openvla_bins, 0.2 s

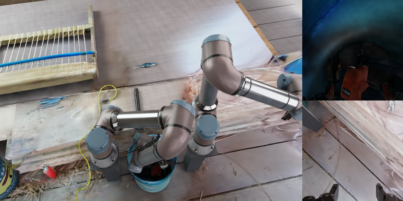R 730 72 1241, 0 55 83, 59 -68 45, 68. L 46 431 1511, -3 66 75, -95 22 -23, 87. Camera 1363, 0 -55 -83

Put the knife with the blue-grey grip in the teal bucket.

128 128 128 128 128 128 198 128 123 120 128 128 128 255
